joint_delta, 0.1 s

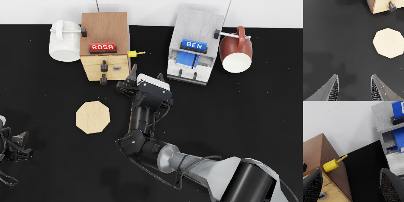R joints 56 117 -75 84 -60 -31, 417 -10 154, 97 -9 -24, -18 -90 -40, 66. L joints 9 50 -42 -19 48 31, 248 292 187, 63 -14 -76, -23 -97 -2, 38. Camera 22 -14 884, 40 -1 -92, -2 -100 0

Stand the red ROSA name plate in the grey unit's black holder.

R517535428508492395502 L501503502495501500501
